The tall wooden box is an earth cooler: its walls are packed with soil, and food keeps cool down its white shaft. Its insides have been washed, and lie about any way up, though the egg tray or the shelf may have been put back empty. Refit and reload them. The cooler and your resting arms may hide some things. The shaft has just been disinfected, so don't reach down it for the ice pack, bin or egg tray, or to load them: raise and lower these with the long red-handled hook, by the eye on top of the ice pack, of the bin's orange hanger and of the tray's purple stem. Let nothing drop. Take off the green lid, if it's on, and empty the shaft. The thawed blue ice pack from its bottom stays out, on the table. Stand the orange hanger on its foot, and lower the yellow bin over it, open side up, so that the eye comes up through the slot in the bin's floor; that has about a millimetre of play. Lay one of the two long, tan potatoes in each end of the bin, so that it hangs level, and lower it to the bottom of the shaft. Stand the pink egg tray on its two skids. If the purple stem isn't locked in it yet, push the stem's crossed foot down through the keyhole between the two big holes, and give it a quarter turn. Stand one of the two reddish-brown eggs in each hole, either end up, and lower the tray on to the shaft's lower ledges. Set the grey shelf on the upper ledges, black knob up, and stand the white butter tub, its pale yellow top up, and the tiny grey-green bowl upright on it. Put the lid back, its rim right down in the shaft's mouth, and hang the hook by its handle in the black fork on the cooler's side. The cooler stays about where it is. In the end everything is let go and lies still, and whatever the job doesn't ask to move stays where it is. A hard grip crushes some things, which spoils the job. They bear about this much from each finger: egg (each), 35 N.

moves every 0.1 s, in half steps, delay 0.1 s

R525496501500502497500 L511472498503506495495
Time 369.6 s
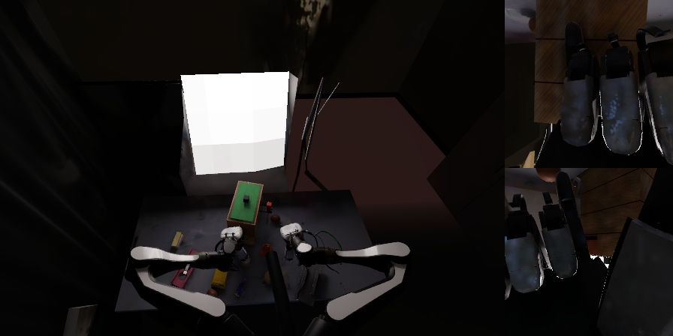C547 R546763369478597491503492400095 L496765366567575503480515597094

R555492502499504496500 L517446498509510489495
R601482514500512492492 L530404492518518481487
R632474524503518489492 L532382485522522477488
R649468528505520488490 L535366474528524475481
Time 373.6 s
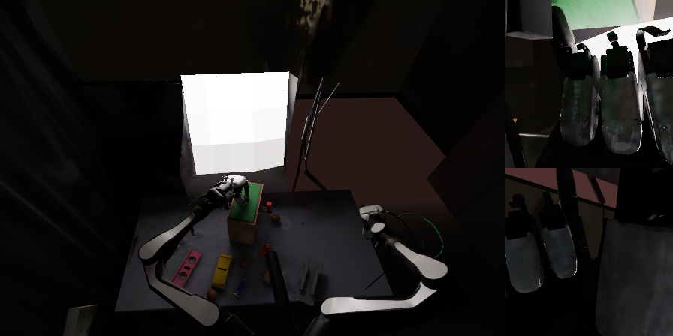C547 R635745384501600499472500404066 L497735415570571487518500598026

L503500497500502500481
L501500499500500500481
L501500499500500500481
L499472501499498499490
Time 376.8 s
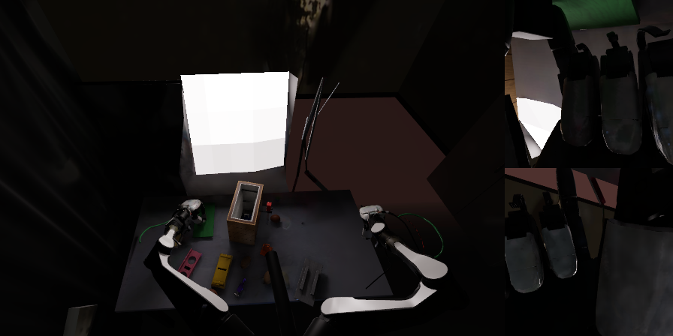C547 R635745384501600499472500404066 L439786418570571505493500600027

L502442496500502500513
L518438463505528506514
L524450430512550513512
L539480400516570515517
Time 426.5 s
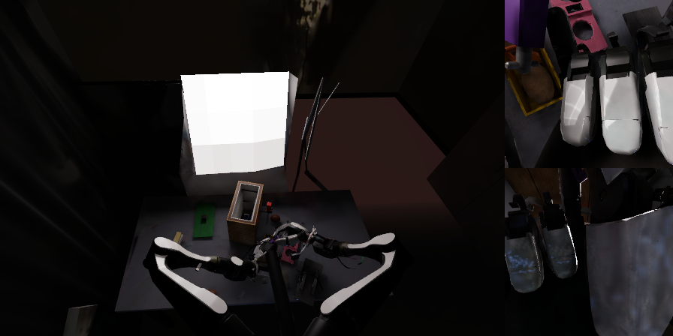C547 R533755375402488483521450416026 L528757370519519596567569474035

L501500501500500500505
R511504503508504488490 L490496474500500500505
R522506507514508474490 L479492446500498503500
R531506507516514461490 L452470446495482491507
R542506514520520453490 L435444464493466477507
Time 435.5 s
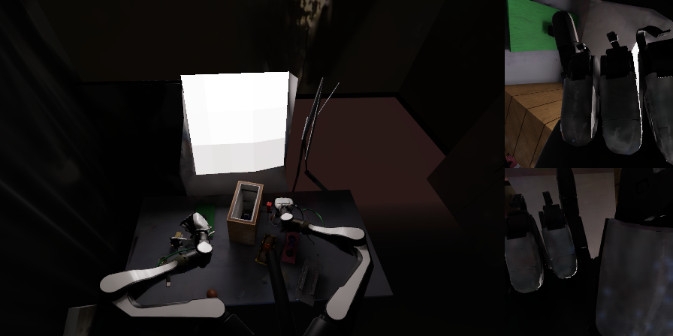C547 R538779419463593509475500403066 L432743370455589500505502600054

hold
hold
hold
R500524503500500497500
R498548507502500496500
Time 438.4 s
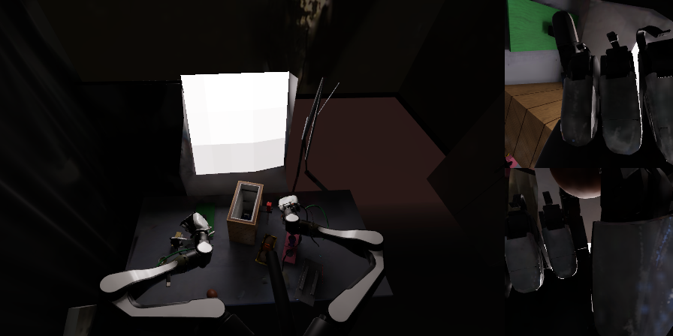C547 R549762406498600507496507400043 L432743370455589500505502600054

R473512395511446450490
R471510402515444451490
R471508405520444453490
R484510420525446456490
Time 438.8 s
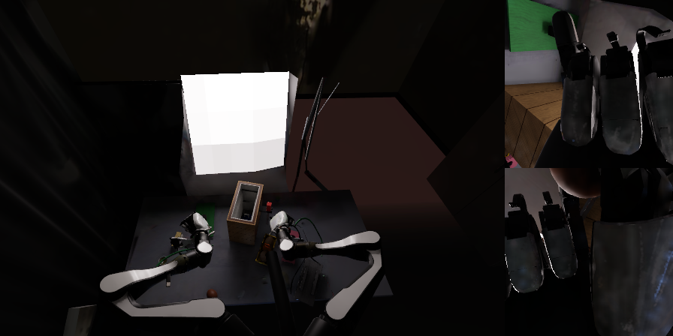C547 R546764388529593522535511407043 L432743370455589500505502600054

R494510430526448458490
R511516450529452455490
R526520466532454452490
R537532475532454452490
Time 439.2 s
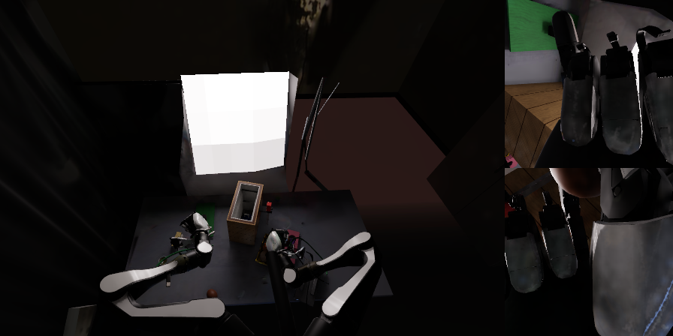C547 R546765377543574552568511428043 L432743370455589500505502600054

R539540478529454452490
R530552486519470467490
R518560490509486484490
R503536497505494493490
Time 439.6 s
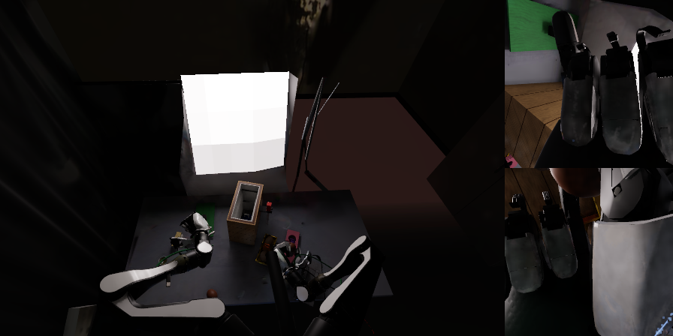C547 R552773373544552573585501448043 L432743370455589500505502600054

R499514499
hold
hold
hold
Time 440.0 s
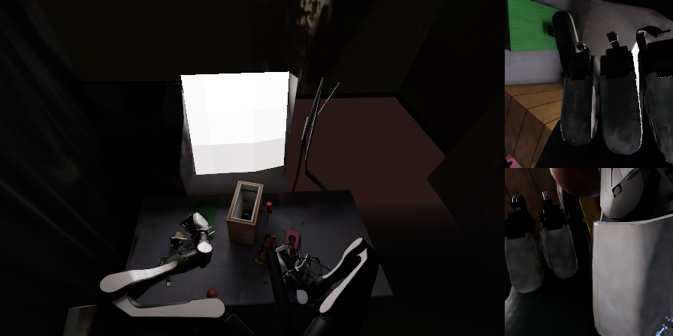C547 R552777372543551574587499450043 L432743370455589500505502600054

hold
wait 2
R503522503
R507546505501500499490
R510550505
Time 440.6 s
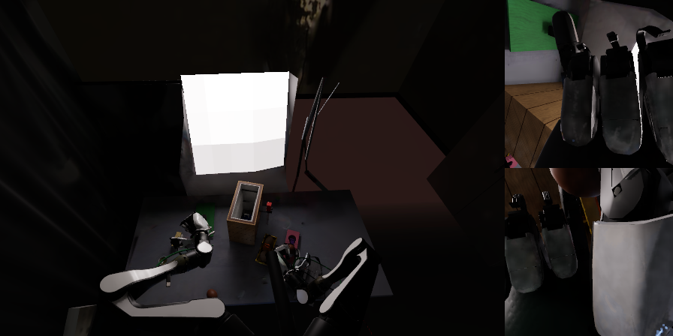C547 R552778374543549576587500450043 L432743370455589500505502600054

R503544497
R499522499
R499510499
hold
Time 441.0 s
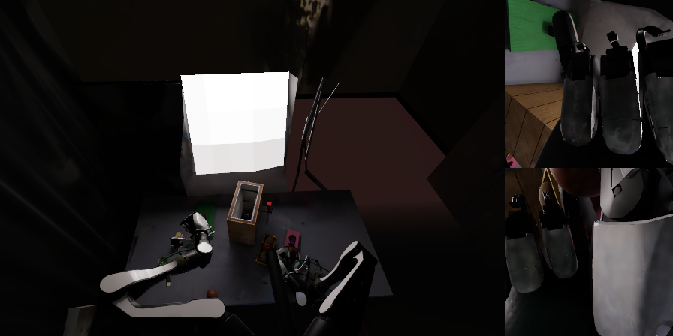C547 R553785374544549575587499450043 L432743370455589500505502600054

hold
hold
R501502501500500500523
R501500501500500500523
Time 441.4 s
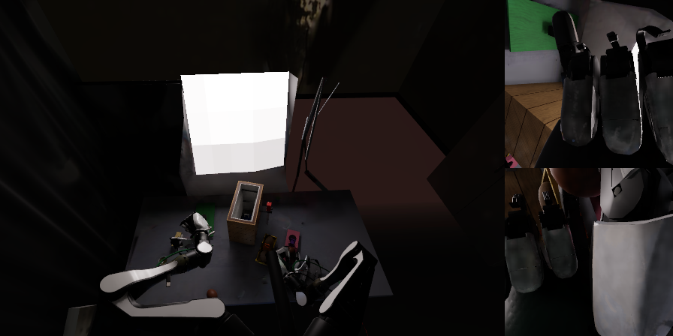C547 R553785374544549575587500450043 L432743370455589500505502600054

R496470504500500500516
R487442506499500501510
R473414503499498501509
R467400500496498498508
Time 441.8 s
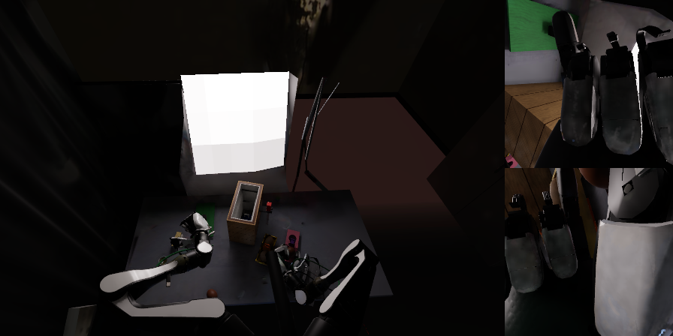C547 R551778374544549576587499450054 L432743370455589500505502600054

R432412472482486495513
R399424451472474490512
R371460428465460488512
R357490419462450491509
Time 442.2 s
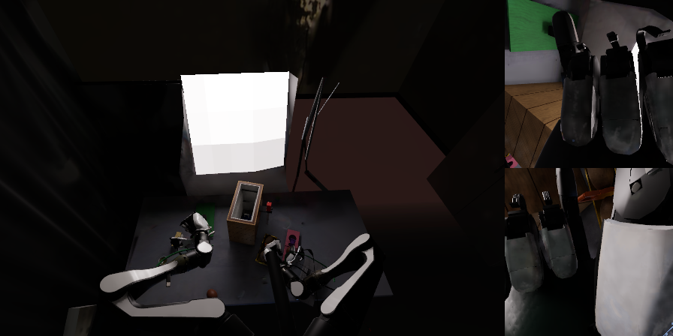C547 R539762370541551576591487460062 L432743370455589500505502600054

R357514419465446494507
R362520425469446498506
R365512422473446503505
R370502418476446506505
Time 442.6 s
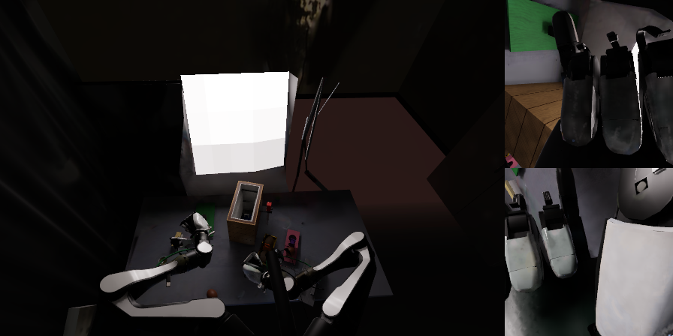C547 R513763356518565574597476498065 L432743370455589500505502600054

R369496414479448513505
R369496414481450517505
R371516414482456519500
R374534414483462520500
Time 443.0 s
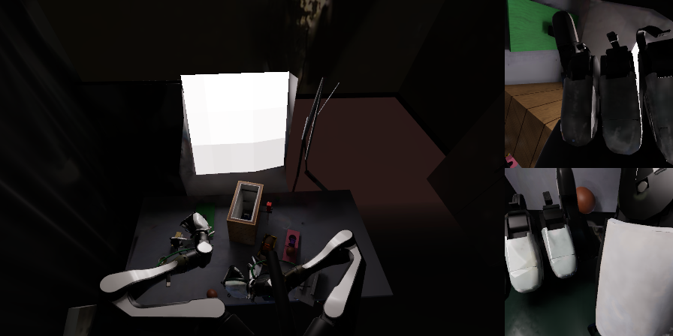C547 R488763341488573567593485534066 L432743370455589500505502600054

R388558418488468516500
R400574418489472512500
R429566432491480508500
R452552446494486505500
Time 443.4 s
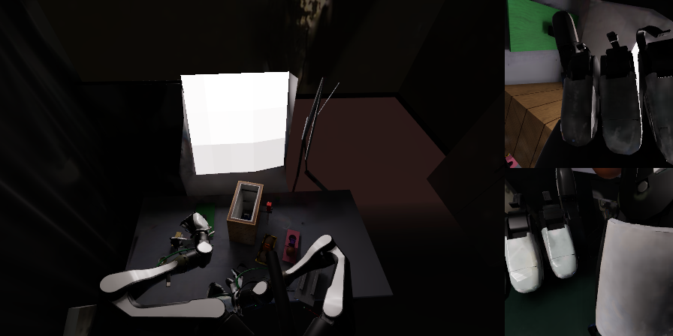C547 R468774327468576557585497552066 L432743370455589500505502600054

R475526469497492503500
R491512487
R497502497
hold
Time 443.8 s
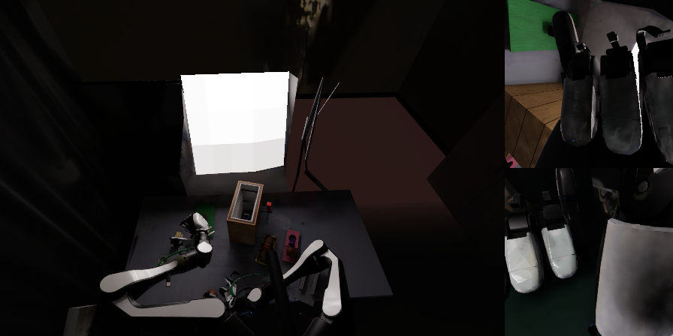C547 R463778320463576553582500557066 L432743370455589500505502600054

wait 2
R497512503500498503500
R494526508498496504500
R492538512
R494542514501496501500
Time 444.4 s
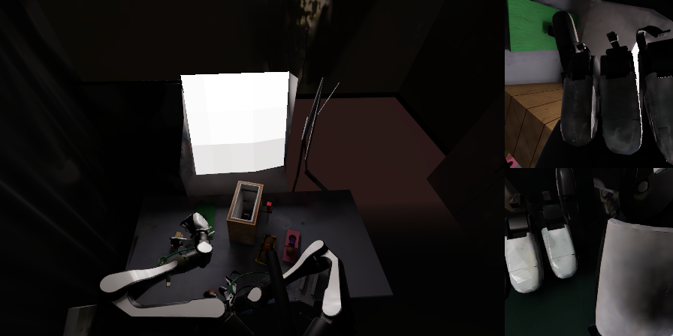C547 R463781322462576552582502557066 L432743370455589500505502600054

R492536510
R493528507
R496516501
R499506499
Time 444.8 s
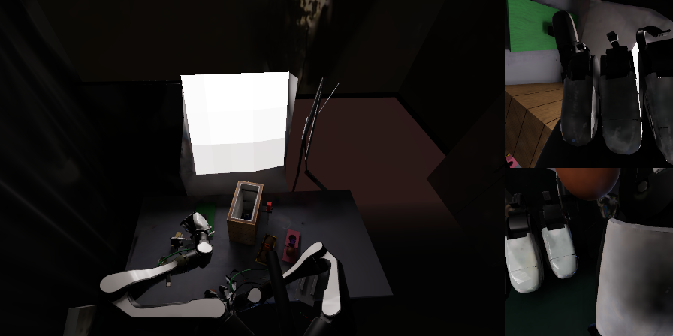C547 R462788325461576552582502557066 L432743370455589500505502600054

R499502496500500500492
R499500496500500500492
R499500496500500500484
R500500497499500501484
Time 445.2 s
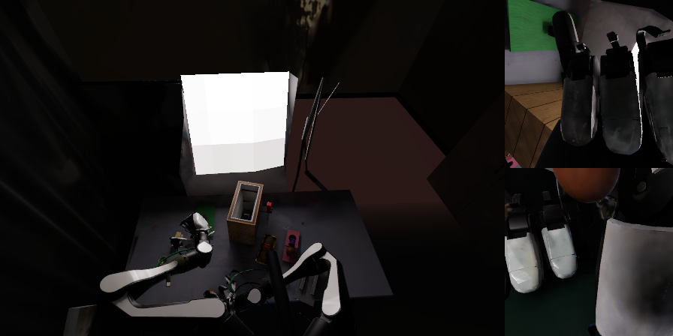C547 R462788325461575553581502558063 L432743370455589500505502600054

R500500497500500500484
R500500500503498500484
R501502499496502498484
R499498501500500500484
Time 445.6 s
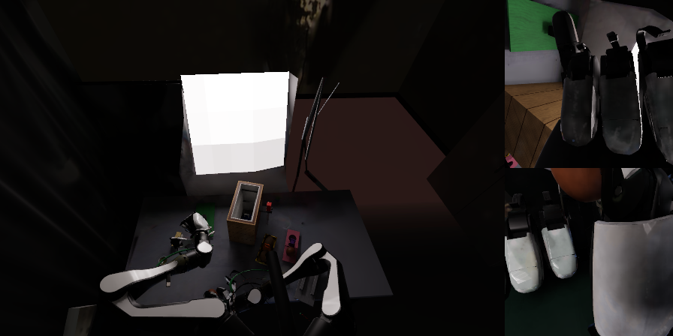C547 R462788324461576552582502558043 L432743370455589500505502600054

R500500500500500500484
R500500500500500500492
R500500500500500500492
R498474504501500501492
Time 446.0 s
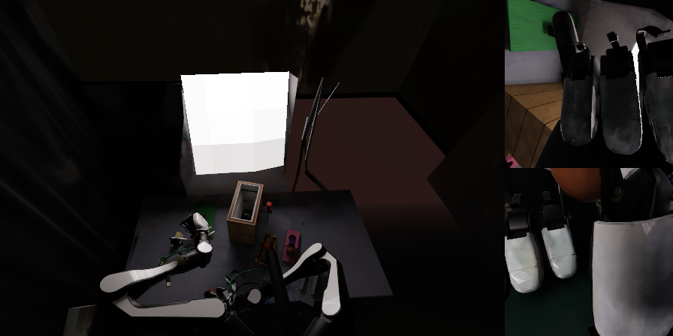C547 R462788324461576552582502558043 L432743370455589500505502600054

R498450507
R517424519489508499490
R541412533476516497490
R573418561465524494490
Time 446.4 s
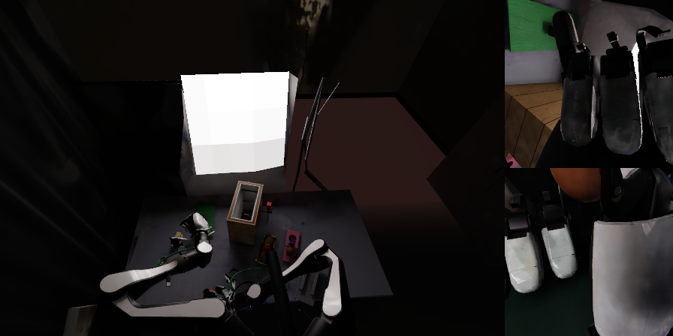C547 R463779325462579549583505556043 L432743370455589500505502600054

R594426577456530493490
R610440587452534495490
R617448588455534498490
R624462593460532498490
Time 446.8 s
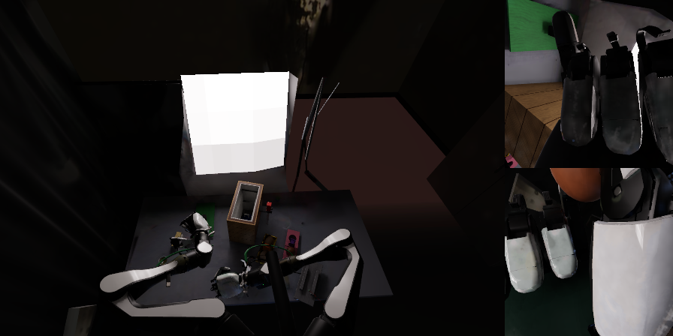C547 R480766337474593527592516535043 L432743370455589500505502600054

R628474595460534498490
R629486599459534496490
R626490602462532497490
R628494603463530495490
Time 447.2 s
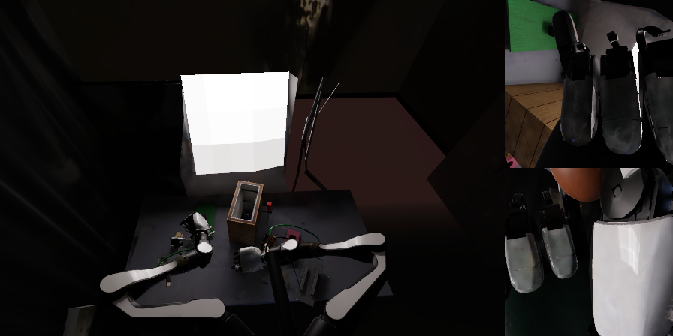C547 R503762352479598500597521509043 L432743370455589500505502600054

R626494599462530497490
R625492600463530495490
R626492599462532497490
R625496597463530495490
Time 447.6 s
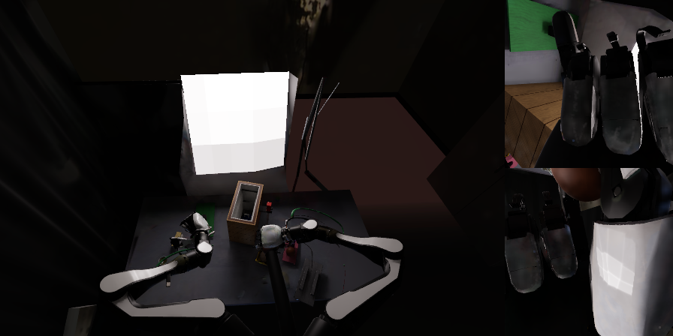C547 R525762368480595475597516484043 L432743370455589500505502600054

R623502592461530495490
R620510594458528495490
R619518600456530496490
R584552575460526504490
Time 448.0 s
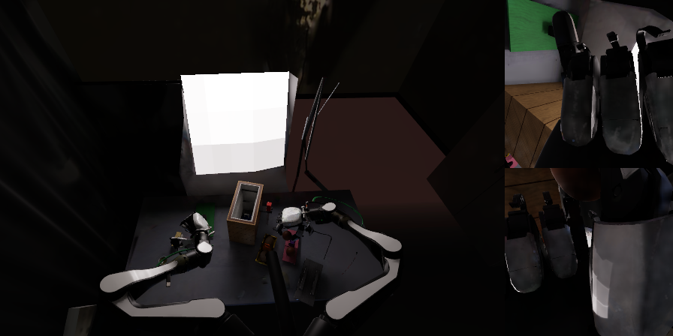C547 R549762385475584452592505461043 L432743370455589500505502600054

R555582553463524509490
R523588520475512509490
R501576504490502504490
R493538498
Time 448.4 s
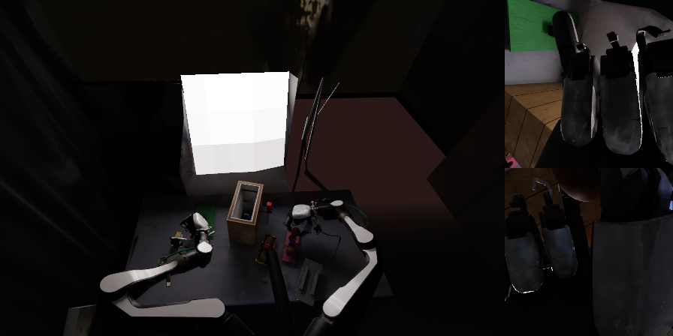C547 R559775393466572440586499449043 L432743370455589500505502600054

R494512500
R496500501
R501496504
R503496503
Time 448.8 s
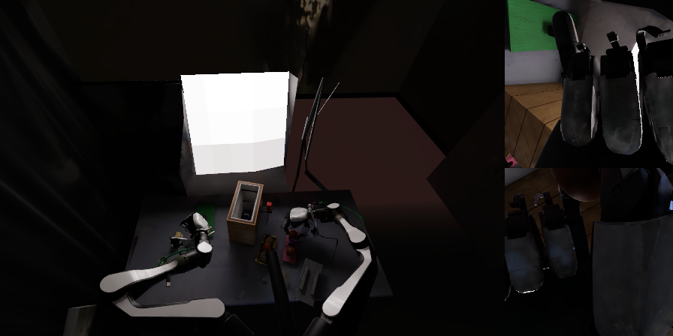C547 R557779392466571438587499450043 L432743370455589500505502600054

hold
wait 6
R500520500497498503490
R501540499494498505490
R504546499
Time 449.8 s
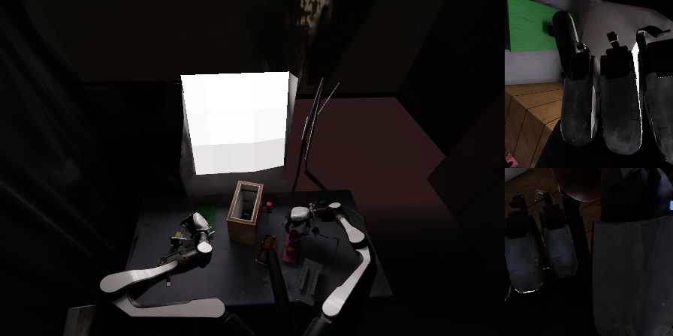C547 R559779394464570438586500450043 L432743370455589500505502600054

R495544494
R493524495
R496510498
R497504497
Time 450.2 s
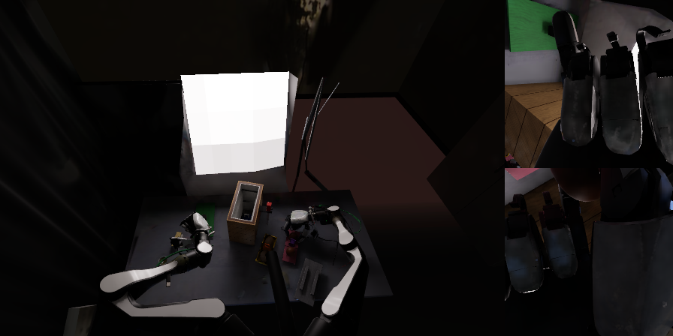C547 R558786393464568437587500450043 L432743370455589500505502600054

R499504499
R499504499
R499504499
hold
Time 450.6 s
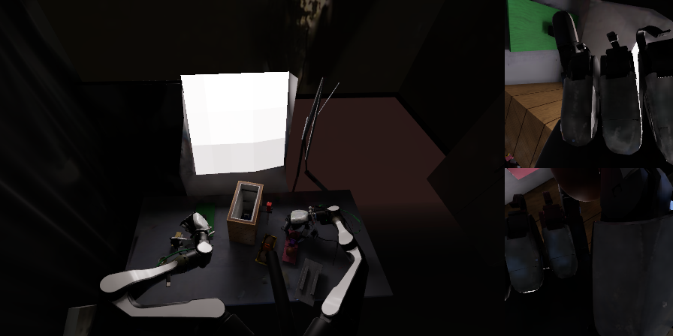C547 R558786393464568437587500450043 L432743370455589500505502600054

hold
R501500499500498500531
R500500500500498500531
R500500500501500499523
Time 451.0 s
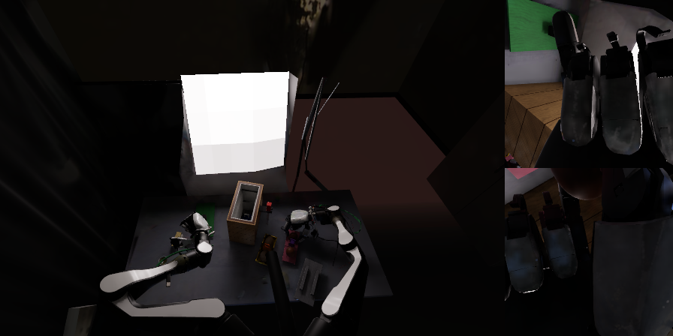C547 R559786393464569437587500450049 L432743370455589500505502600054

R499502499500500500513
R499500499500500500509
R501500501500500500507
R500500500500500500506
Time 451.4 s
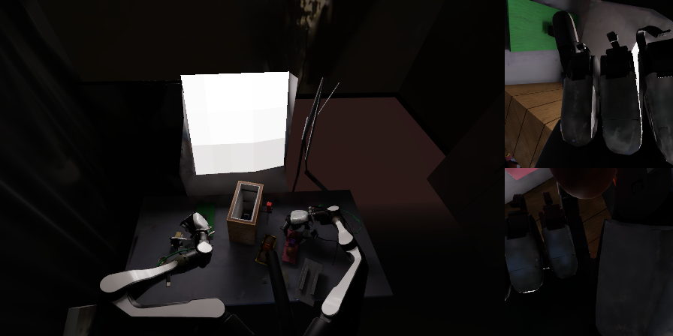C547 R558786393464569437587500451062 L432743370455589500505502600054

R500500500500500500505
hold
R497470503
R497440505
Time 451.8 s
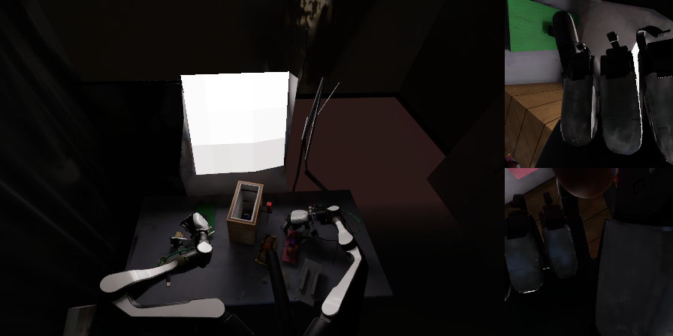C547 R558786393464569436587500451063 L432743370455589500505502600054

R470418538515512505500
R452414572528526507500
R436414587531536510500
R427414590532540512500
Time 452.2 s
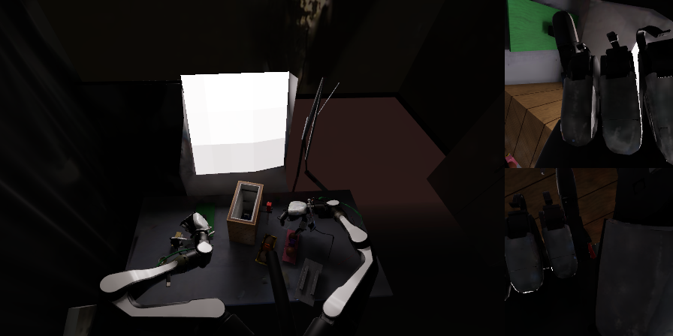C547 R552772402456574449581508442063 L432743370455589500505502600054

R432402583528548510496
R438390575524552508500
R454376541514560501494
R468370512506566497500
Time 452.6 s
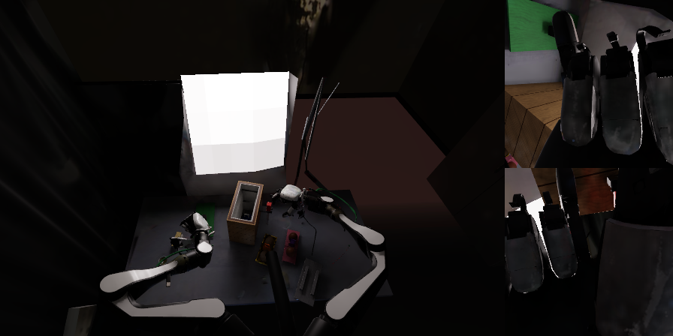C547 R539754418441579481558525423063 L432743370455589500505502600054

R479394471486566488493
R478418439467568484494
R461446430443568481494
R447458432430568476500
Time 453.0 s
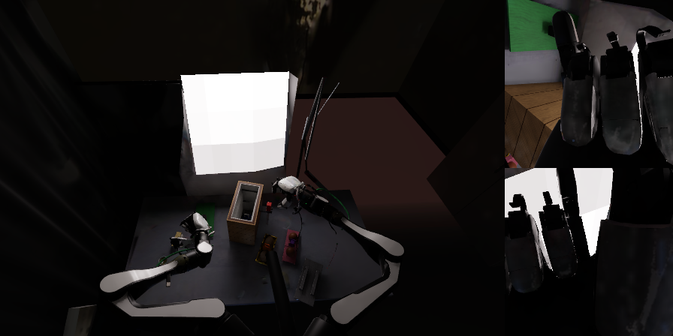C547 R535737419442581499527519406057 L432743370455589500505502600054

R439464447433560479500
R425464455439552483500
R437472465460532488500
R461480481481512493500
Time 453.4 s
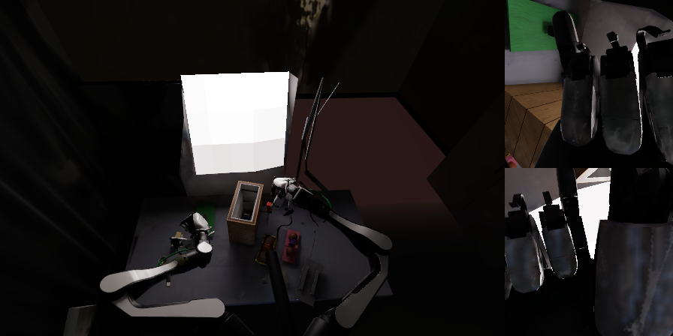C547 R528733413448585490496487401055 L432743370455589500505502600054

R486492494
R508502503
R505502503
hold
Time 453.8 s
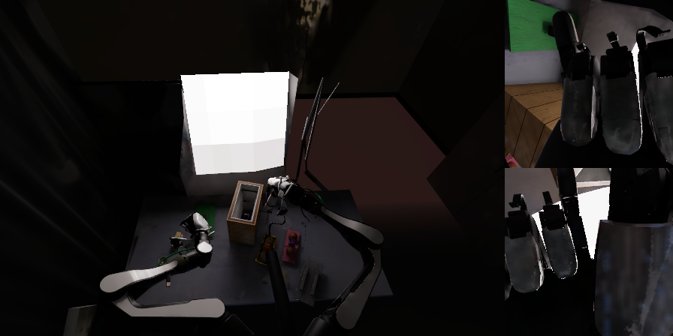C547 R524731411448585487494481402055 L432743370455589500505502600054

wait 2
R501526499501504499500
R504552499501506499500
R506562495
R503554495
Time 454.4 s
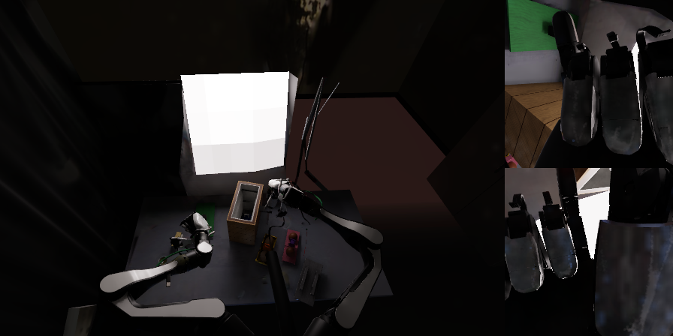C547 R525737411448585489490482402055 L432743370455589500505502600054

R501528499
R500508500
R500500500500500500460
R500498500500500500460
